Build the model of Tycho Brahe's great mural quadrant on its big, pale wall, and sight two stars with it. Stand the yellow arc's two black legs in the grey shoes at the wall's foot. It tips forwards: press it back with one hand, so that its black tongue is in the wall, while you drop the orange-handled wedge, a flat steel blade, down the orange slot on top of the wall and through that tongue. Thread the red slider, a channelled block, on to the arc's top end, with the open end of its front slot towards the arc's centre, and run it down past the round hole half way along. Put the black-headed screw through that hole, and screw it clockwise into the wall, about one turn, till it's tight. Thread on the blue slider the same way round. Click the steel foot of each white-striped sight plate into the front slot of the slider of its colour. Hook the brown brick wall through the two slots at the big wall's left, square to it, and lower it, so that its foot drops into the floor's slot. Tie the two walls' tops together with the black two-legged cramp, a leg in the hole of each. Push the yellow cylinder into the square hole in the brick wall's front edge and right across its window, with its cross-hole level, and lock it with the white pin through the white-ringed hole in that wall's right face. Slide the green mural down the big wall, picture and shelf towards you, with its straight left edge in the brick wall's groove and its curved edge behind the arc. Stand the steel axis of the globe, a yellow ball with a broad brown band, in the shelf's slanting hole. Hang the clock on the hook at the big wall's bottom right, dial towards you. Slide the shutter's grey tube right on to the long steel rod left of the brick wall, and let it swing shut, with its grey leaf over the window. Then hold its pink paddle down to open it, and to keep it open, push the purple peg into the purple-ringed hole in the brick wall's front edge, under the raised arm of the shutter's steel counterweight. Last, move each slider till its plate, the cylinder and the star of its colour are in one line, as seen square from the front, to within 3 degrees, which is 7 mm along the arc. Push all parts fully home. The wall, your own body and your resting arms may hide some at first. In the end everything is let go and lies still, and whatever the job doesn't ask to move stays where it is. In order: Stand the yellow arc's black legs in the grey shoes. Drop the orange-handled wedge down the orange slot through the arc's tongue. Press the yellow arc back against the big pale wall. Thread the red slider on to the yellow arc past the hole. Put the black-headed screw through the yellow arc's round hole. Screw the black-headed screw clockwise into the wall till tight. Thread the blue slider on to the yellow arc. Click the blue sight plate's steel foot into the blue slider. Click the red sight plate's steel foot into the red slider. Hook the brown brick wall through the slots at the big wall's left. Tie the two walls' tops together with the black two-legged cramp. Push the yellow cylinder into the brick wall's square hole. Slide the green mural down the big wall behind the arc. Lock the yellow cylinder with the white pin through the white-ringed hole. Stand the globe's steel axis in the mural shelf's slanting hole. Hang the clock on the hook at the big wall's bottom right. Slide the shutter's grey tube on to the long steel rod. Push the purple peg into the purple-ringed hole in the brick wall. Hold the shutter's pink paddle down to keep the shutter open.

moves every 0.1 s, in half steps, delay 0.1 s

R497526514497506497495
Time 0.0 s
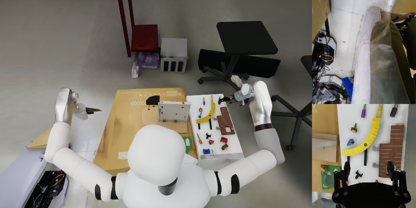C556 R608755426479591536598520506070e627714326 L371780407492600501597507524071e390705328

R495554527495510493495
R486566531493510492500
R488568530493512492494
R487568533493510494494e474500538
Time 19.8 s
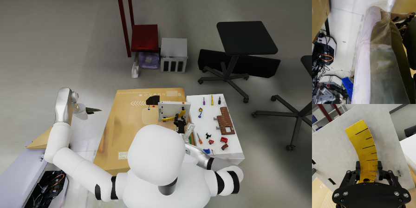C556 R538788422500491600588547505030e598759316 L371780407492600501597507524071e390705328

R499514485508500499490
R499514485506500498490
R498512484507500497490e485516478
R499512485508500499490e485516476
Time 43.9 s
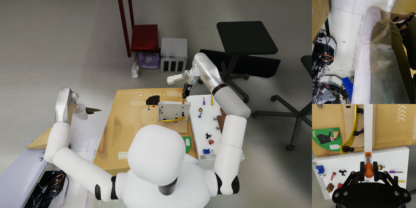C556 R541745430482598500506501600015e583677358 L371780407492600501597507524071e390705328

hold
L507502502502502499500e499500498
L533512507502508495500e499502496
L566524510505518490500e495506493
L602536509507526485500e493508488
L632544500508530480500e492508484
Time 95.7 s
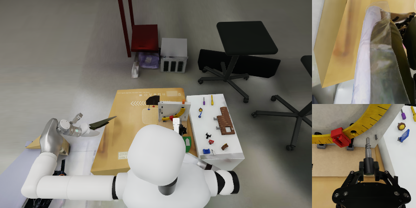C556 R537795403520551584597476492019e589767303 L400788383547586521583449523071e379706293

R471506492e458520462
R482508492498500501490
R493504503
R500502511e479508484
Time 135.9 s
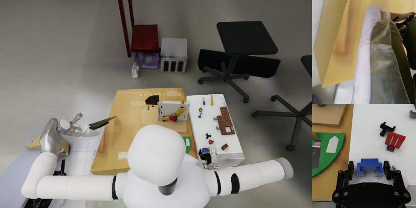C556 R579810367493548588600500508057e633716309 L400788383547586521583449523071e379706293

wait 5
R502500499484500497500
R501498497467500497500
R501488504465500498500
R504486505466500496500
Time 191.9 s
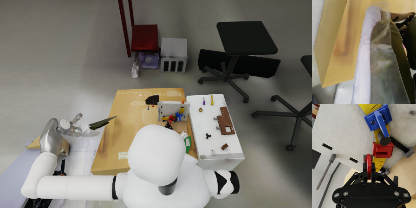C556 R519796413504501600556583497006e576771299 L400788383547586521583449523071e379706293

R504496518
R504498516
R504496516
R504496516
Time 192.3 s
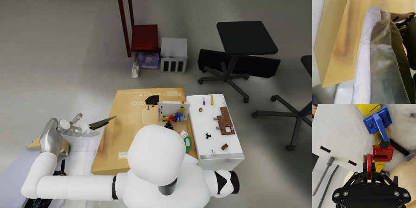C556 R520796416504501600556583497006e576771300 L400788383547586521583449523071e379706293

R502496512
R500496506
R500496504
R500496504
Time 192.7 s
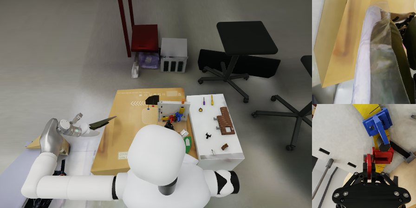C556 R521796417504501600556583497006e576771301 L400788383547586521583449523071e379706293

R500496504
R500496504
R499498503
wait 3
R501502502
R501504504
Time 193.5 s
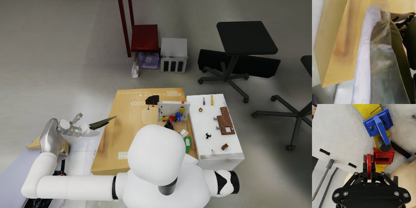C556 R521796417504501600556583497006e576771301 L400788383547586521583449523071e379706293

R503504503
R503504503
R503504501
hold
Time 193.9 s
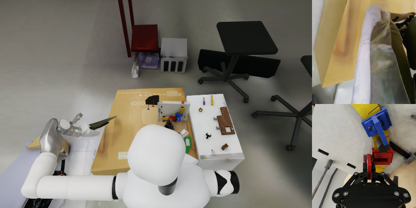C556 R521796418504501600556583497006e576771302 L400788383547586521583449523071e379706293

hold
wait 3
R502504499
R504506500
R504508500
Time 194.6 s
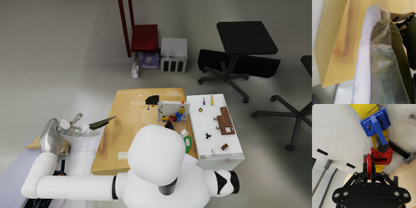C556 R521797418504501600556583497006e576771302 L400788383547586521583449523071e379706293

R504508500
R506508500
R506508500
R506506500
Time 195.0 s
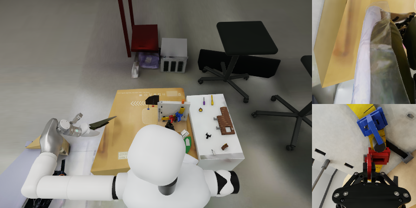C556 R522798418504500600555583498006e576771302 L400788383547586521583449523071e379706293

R504506500
R502504499
hold
hold
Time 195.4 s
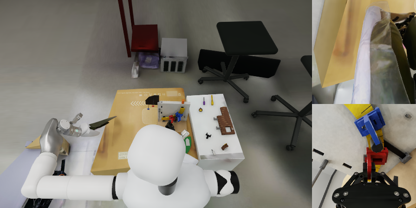C556 R522799418504501600556583497006e576771302 L400788383547586521583449523071e379706293

hold
R506508500
R508512499501502502495
R508512499
R506510500
R506510500
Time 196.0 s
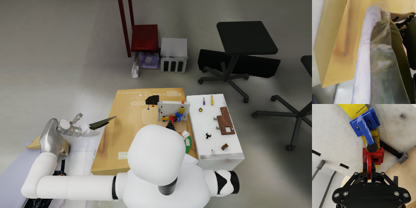C556 R524801418504500600555583497006e575771302 L400788383547586521583449523071e379706293

R506510500
R508510499
R508512499
R506508500
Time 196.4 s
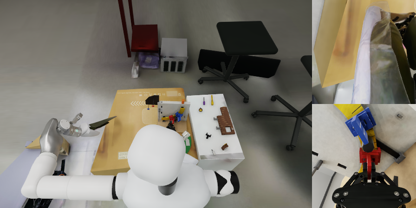C556 R525802418504500600555584498006e575771302 L400788383547586521583449523071e379706293

R504504500
R504504499
R504504499
R503502501
R503502501
R504504499
R504504499
R502502499
R503502501
R504502500
R504504499
R502504499
R502502499
R500500500
R502502499500502500515
R502502499500502500515
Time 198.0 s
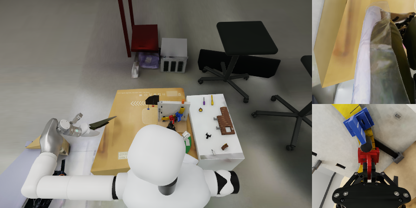C556 R525802418505500600555584497007e575771302 L400788383547586521583449523071e379706293

R500502500500500500512
hold
hold
hold
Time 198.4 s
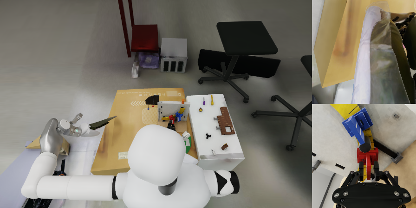C556 R525803418505500600555584497019e576771300 L400788383547586521583449523071e379706293

hold
R499500475
R498498449
R509500443498502505500
R518496451495504510500
R539488466494510517500
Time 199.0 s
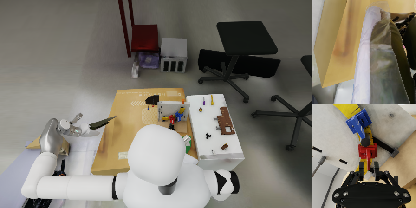C556 R526801409506501600551586496019e578771295 L400788383547586521583449523071e379706293

R556482479491514522500
R561480486491514522500
R557482487491512522500
R559486486492512524500
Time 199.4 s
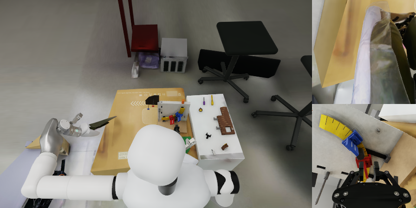C556 R537798405515509598536592486019e583770287 L400788383547586521583449523071e379706293

R563486487492514524500
R570490487492514524500
R574490485493512526500
R552494489496508517500
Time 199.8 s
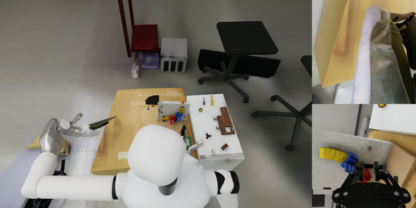C556 R550795403521518596516596478019e587768281 L400788383547586521583449523071e379706293

R550496490496508517500
R562498490494510524500
R562496490494510519500
R562496490494510519500e509488467
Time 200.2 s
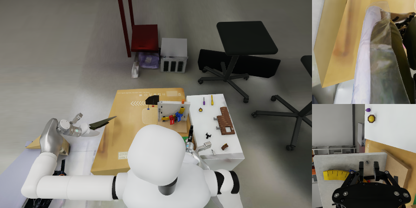C556 R561794402525525594501597474019e591765276 L400788383547586521583449523071e379706293

R566498488494512524500e508486465
R560498488494512519500
R558496489494510519500
R567498490494510524500
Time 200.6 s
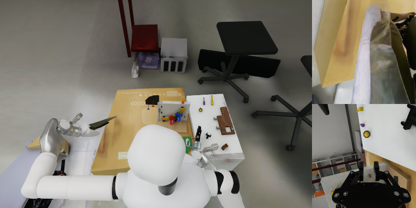C556 R573794400527533591483594471019e594763271 L400788383547586521583449523071e379706293

R553498493497508516500
R552498491496508517500
R562500488494510524500
R555494492497508516500
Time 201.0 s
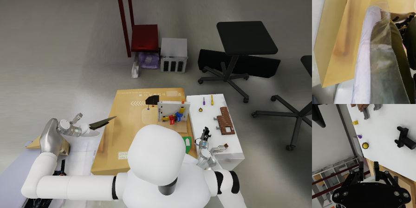C556 R585794398527540587466589469019e596760267 L400788383547586521583449523071e379706293

R550496492495508515500
R557500492493510522500e498494484
R566496494495512526500e494496485
R564500493495514526500
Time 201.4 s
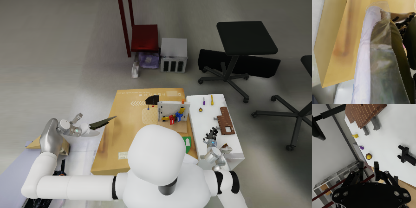C556 R596794397526548584451581468019e597758265 L400788383547586521583449523071e379706293

R561500497495514526500
R559502497493514528500
R558502500493514528500
R557500504493514528500
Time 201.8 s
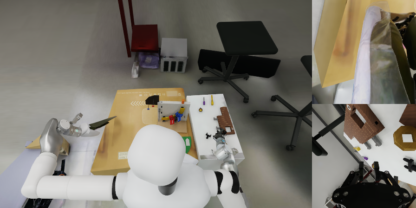C556 R607795396523557579433568470019e597759265 L400788383547586521583449523071e379706293

R553502506493516528506
R550502509493516528506
R545504511492514531507
R545504513492516531500
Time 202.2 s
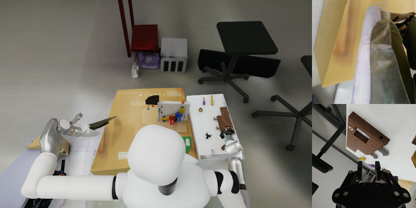C556 R617797397516567573417549474025e597761271 L400788383547586521583449523071e379706293

R544504514492516531505
R540504515492514531500
R538504516493514528505
R536502516493514526500e504506550
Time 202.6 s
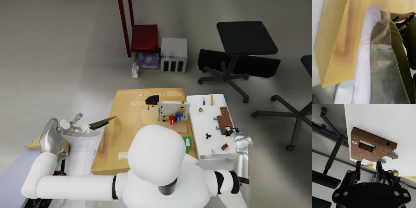C556 R625799400508574567406527481031e597763280 L400788383547586521583449523071e379706293

R523500511497508514500e501504532
R519498512499508513500
R519506506494508519500
R522500509496508517500
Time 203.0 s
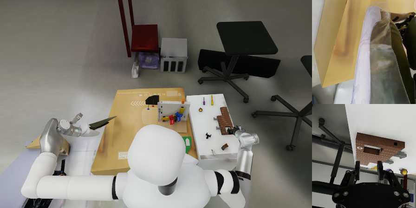C556 R629800401502577564402514487032e598763286 L400788383547586521583449523071e379706293

R515498507498504507500
R511500507498504507505e519488506
R510502505497504510505e526486505
R512502504496504508500
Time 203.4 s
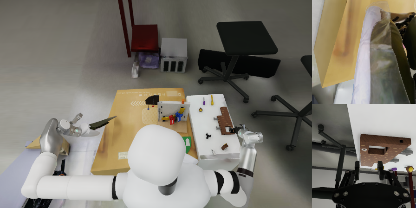C556 R632800403499578562401507490036e601762289 L400788383547586521583449523071e379706293

R512502504497504510500
R510500505497504510500
R512500504498504507500e522486507
R508498504e519488499
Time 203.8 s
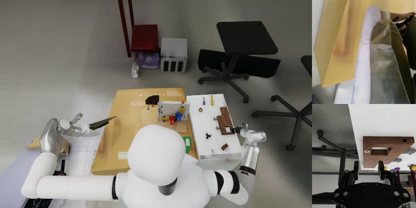C556 R634800404496579562400499494037e603761291 L400788383547586521583449523071e379706293

R504502499
R497504499
R497502499
hold
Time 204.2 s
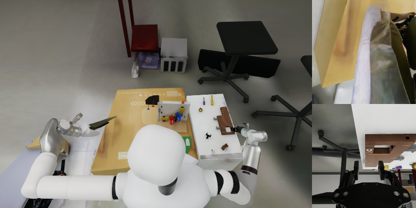C556 R634801404496579561400500494037e605760292 L400788383547586521583449523071e379706293

hold
R498518505
R496532512
R495530510
R493522511
R495520510
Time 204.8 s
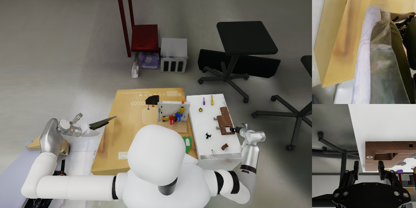C556 R634806406496579561400500494037e605760293 L400788383547586521583449523071e379706293

R495520508498500501500e507496506
R496516506e508494504
R498508505
R500508504
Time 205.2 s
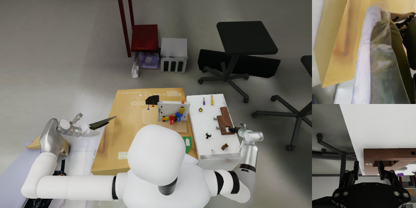C556 R633809407496580560400499494037e605760294 L400788383547586521583449523071e379706293

R500510506
R498512505
R496508506
R497506503
